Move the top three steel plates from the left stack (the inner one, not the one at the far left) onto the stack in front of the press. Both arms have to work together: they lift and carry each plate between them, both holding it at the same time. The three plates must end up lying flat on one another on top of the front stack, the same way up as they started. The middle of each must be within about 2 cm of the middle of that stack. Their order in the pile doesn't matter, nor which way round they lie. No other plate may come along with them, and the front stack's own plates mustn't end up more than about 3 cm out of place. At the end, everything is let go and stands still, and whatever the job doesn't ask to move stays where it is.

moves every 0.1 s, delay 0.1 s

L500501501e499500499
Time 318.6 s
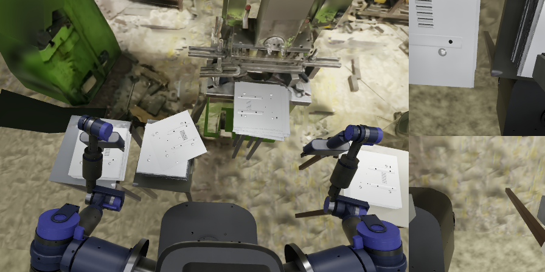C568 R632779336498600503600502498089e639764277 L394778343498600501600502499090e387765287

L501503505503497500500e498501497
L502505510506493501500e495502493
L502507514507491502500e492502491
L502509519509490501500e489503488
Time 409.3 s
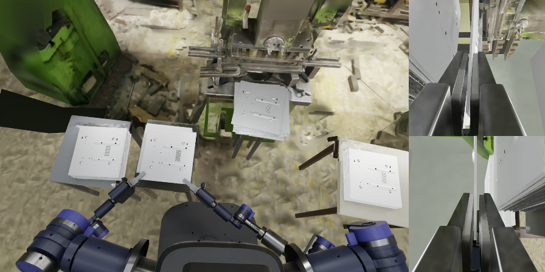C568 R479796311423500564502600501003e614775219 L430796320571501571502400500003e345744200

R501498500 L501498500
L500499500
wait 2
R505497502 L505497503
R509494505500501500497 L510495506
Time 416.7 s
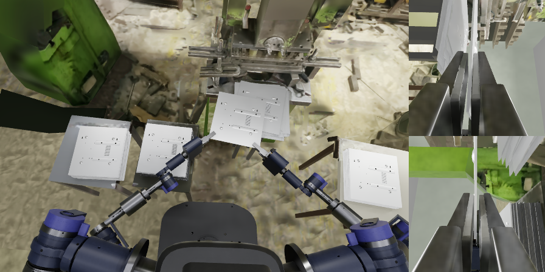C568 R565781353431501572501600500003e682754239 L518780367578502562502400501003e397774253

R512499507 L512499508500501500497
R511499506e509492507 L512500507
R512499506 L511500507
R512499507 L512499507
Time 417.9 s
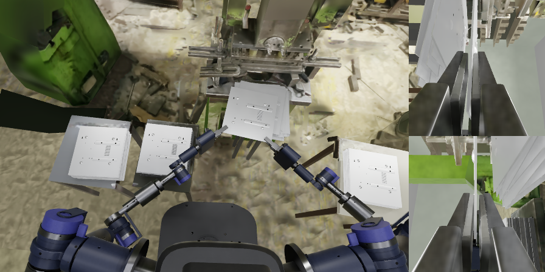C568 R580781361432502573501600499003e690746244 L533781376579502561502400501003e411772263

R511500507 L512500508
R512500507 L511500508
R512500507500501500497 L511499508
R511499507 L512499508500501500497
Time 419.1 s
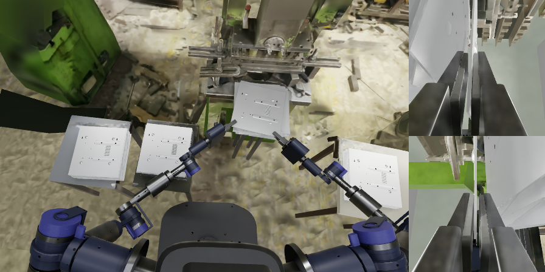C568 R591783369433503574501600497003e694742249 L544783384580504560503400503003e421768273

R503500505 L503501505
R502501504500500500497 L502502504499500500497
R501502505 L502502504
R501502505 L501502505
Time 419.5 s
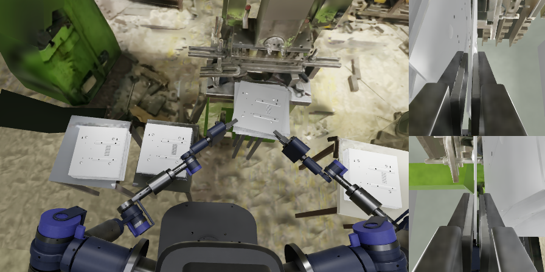C568 R592784371433503574500600496003e694741251 L546784386580504560503400504003e423767275

R501501504500500499497 L501502505
R501501504 L501502504
R501501504 L501501503
R501500503500500500497 L501501503
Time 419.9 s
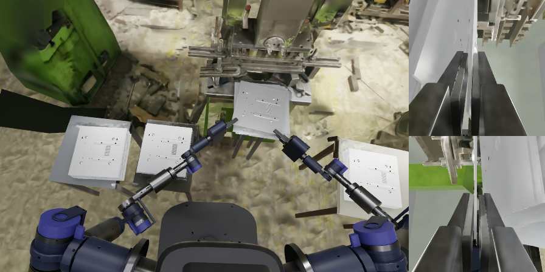C568 R593785372433504574501600496003e693741252 L546785388580504560502400504003e424767276

R501500503 L501501503
R501501503 L501501502500500501497
R500501503 L500501502
R500500502 L500501503
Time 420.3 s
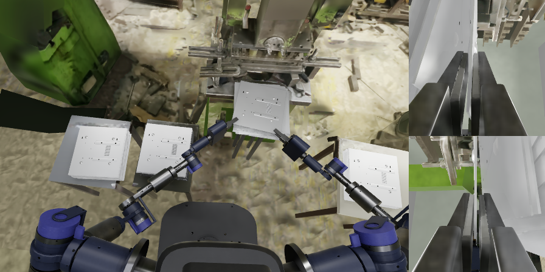C568 R593786373433504574500600495003e693741253 L546786389580505560503400505003e425766277

R501500502 L500501503
R501501503 L500501502
R500500503500500500497 L501501502500500500497
R500500502 L501501502e497498506
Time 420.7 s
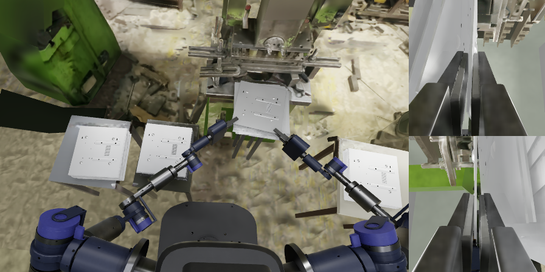C568 R594786374433504574500600495003e693741253 L547786390580505560503400505003e425766279

R501500502 L500500502e497498506
R501500502 L499501502
R500501502 L500501502
R500501502 L501501503499500500497
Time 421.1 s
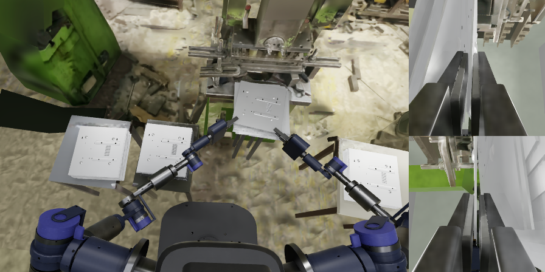C568 R594786375433504574500600495003e693741254 L547786390580505560503400505003e424765280

R501500502 L500501502
hold
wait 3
R500495502496503493527 L501495501498500507527
R499492503493505486527 L502492502495501513527
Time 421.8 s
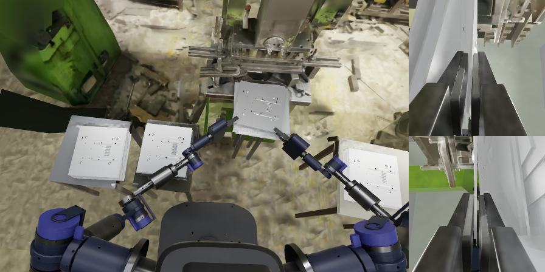C568 R593786375434508575501600490017e694739255 L547785391579510560504401510018e424764282

R502495503491505485513 L500495501495501516512
R504500502489505486500 L499501501493501516500
R504502502488505486500 L499502500491501516500
R504501502488505487500 L498502501491501516500
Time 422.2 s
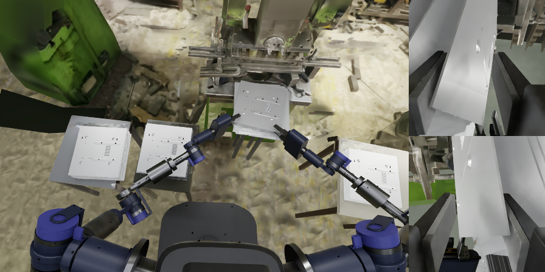C568 R594785376444534576518594471030e699731260 L548785391575535556526406523030e421761289

R504500500490504489500 L497501499493501513500
R505500498492503491500 L495501498495501511500
R507500494496501494500 L493501496499501507500e492494511
R508500491 L490500494502501503500e486500503
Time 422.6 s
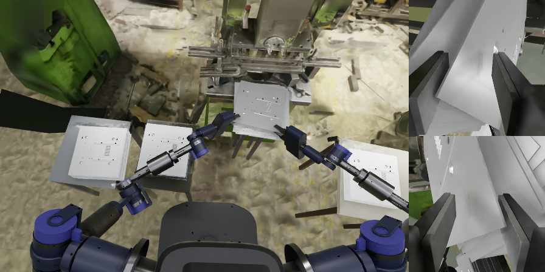C568 R595785375453550573526587457030e701725265 L546785389570550552538413532030e420757296

R509502490 L487502492502502502500
R510502489 L488502492
R510501488 L488502492
R509501489e506498485 L488502492502501502500
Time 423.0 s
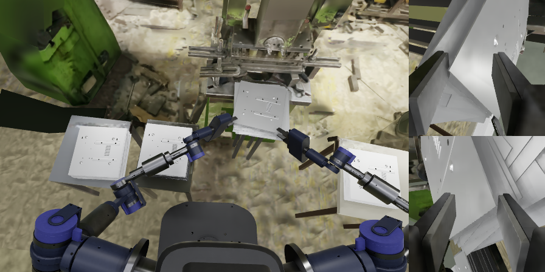C568 R599785370453550572526587457030e704723262 L542785385570550551539413532030e415758296

R509502489e505499485 L489502492
R509502488 L489501492502501502500
R508498489503499500500 L491497494503501500500
R506493491505499501500 L493493496505501498500
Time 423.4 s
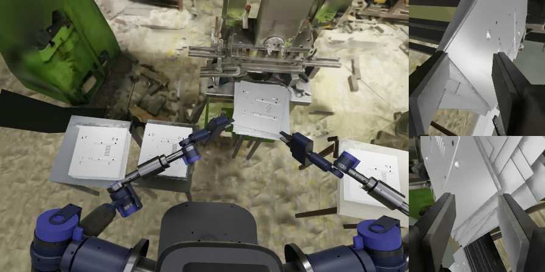C568 R601784365452548573524588459030e706721256 L538783382571548552537412531030e411761293

R505492490506499501500 L494492497505501498500
R504495493505499500500 L495494497504501499500
R504494494 L496493498504501500500
R503489495502499499500 L497490499503501501500
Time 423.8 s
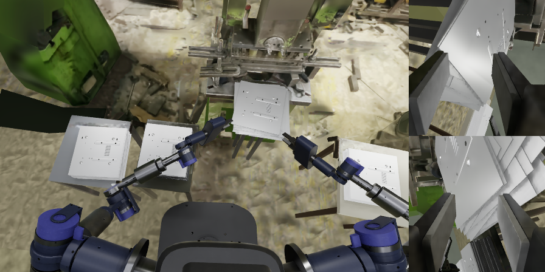C568 R602780362450542576522591464030e708720250 L536780381573543554533410527030e408763290

R502488496503499500500e502499489 L498488500503501500500
R502490496e501501489 L498489500503501500500
R502491496 L498489500503501501500
R502489498 L499488500502501502500
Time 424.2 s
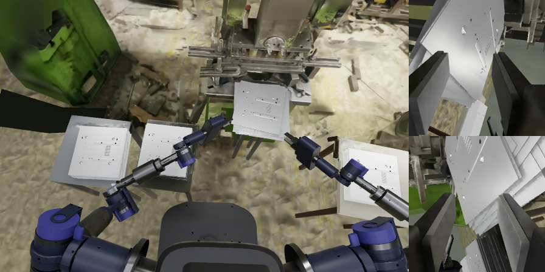C568 R603774361449540576520592465030e709718247 L536774381574540554531408526030e407763290

R502488499 L499488501502501502500
R501487499 L499487501502501502500
R501490499 L499490500
R501492499 L499492501502501502500
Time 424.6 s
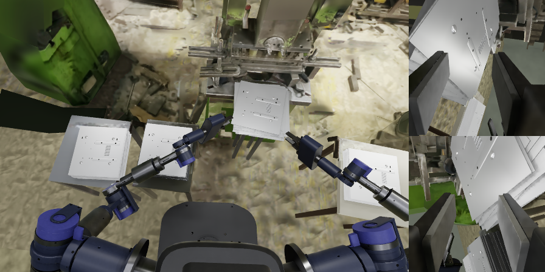C568 R603769360449540576521591465030e710716247 L536769381574541554532409526030e407762292

R502496499e500501496 L499497501
Re499504496
R501503499
hold
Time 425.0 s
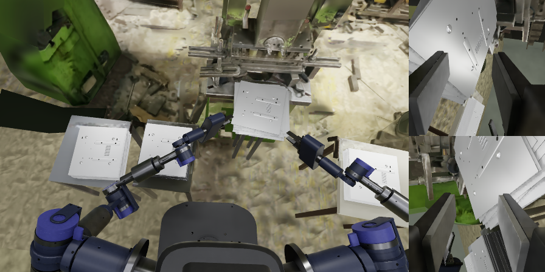C568 R603767360449540576521592466030e710715246 L536768381574541554532409525030e407762292

hold
hold
hold
hold
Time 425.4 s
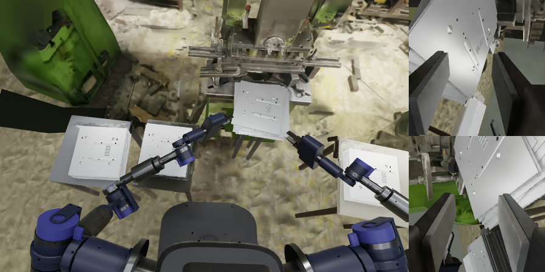C568 R603767360449540576522592466030e710715246 L535768381574541554533409524030e407762292

hold
hold
hold
hold
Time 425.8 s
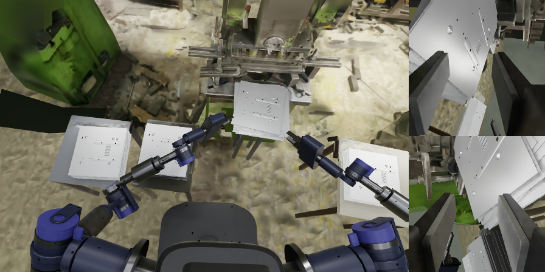C568 R603768360449540576522592467030e710715246 L535768381574541554533409524030e407762292

hold
hold
hold
hold
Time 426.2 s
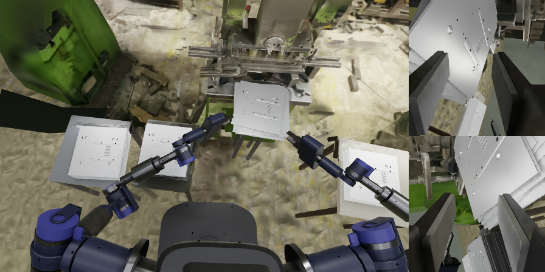C568 R603768360450540576522592467030e710715246 L535768381574541554533409524030e407762292

hold
hold
hold
hold
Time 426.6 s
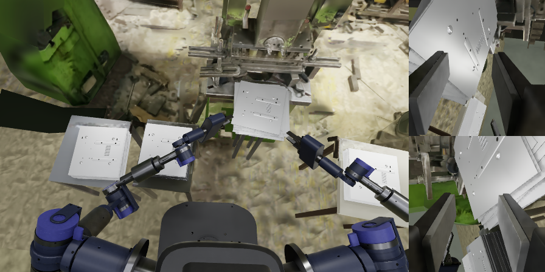C568 R603768360450540576523592467030e710715246 L535768381574541554533409524030e407762292

done
